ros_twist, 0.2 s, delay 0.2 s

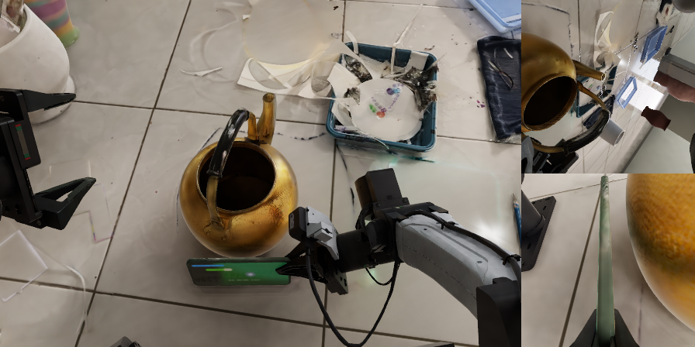R 168 -18 74, -11 90 -43, 97 -1 -26, 7. L 241 225 329, 71 -42 -56, 63 3 78, 98. Camera 2 0 700, 47 3 -88, 1 -100 -3

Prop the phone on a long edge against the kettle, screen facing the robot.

right_twist: {linear: {x: 0.006, y: -0.001, z: -0.027}, angular: {x: 0.01, y: -0.03, z: 0.00}}
right_gripper: {position: 0.000}
left_twist: {linear: {x: 0.000, y: 0.000, z: 0.000}, angular: {x: 0.00, y: 0.00, z: 0.00}}
left_gripper: {position: 0.098}
